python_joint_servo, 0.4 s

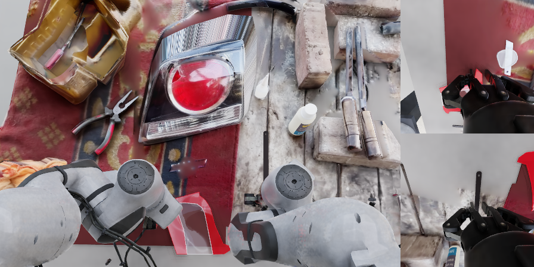R joints 10 6 -2 -166 0 175 8, 343 -261 15, 4 0 -100, 3 100 0, 32. L joints -25 14 -12 -150 10 163 40, 334 36 17, 0 0 -100, 100 5 0, 43. Camera 155 -89 1148, 32 0 -95, 1 -100 0
right.servo_j([0.170, 0.105, -0.036, -2.905, 0.008, 3.057, 0.135])
right.gripper.move(0.032)
left.servo_j([-0.431, 0.241, -0.210, -2.619, 0.178, 2.851, 0.690])
left.gripper.move(0.043)

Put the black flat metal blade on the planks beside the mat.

right.servo_j([0.169, -0.204, -0.046, -2.935, -0.031, 2.781, 0.151])
right.gripper.move(0.089)
left.servo_j([-0.371, 0.015, -0.308, -2.634, 0.009, 2.647, 0.821])
left.gripper.move(0.089)
